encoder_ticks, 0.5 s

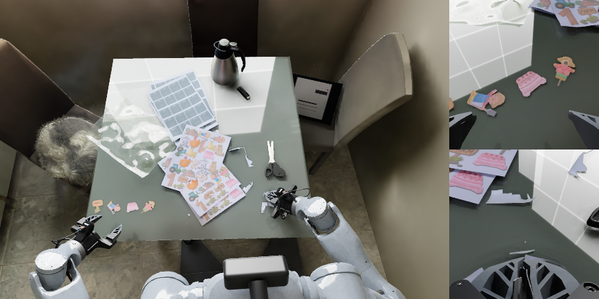R joints -111 -48 84 -125 16 41 29, 342 -127 11, 48 53 -70, 75 -66 0, 3. L joints 137 -55 -149 -108 -15 27 -69, 259 466 89, 64 -31 -70, -45 -89 -1, 78. Camera 48 52 1146, 41 -1 -91, -5 -100 -1
787,1505,3000,623,2232,2516,2373,3,3612,1423,354,818,1873,2357,1263,78

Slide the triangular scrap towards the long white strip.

881,1496,2956,685,2229,2536,2390,2,3612,1423,354,818,1873,2357,1263,79
